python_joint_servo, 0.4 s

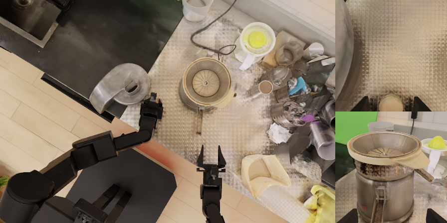R joints -32 67 65 -117 -64 -20 -9, 432 -237 271, 87 48 -13, 48 -87 0, 59. L joints 23 3 -44 68 20 61 -39, 500 70 22, 65 24 -72, 34 -94 0, 39. Camera 386 -72 1392, 7 4 -100, 52 -86 0
right.servo_j([-0.563, 1.177, 1.126, -2.044, -1.116, -0.342, -0.163])
right.gripper.move(0.059)
left.servo_j([0.405, 0.047, -0.771, 1.182, 0.353, 1.072, -0.684])
left.gripper.move(0.039)

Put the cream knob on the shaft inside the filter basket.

right.gripper.move(0.060)
left.servo_j([0.406, 0.047, -0.771, 1.181, 0.354, 1.070, -0.684])
left.gripper.move(0.024)
